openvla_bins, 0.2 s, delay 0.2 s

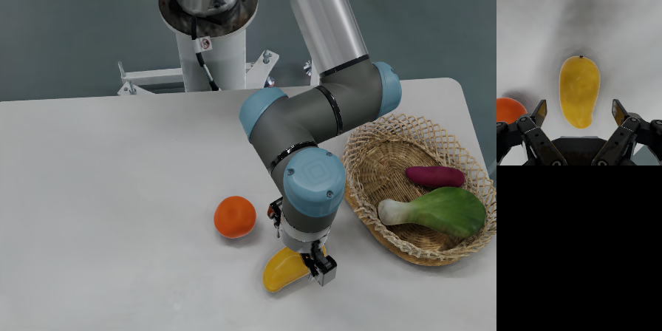R 85 154 941, 0 47 88, 56 73 -39, 88. Camera 973, 0 -46 -89

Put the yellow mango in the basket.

128 128 128 128 128 128 255
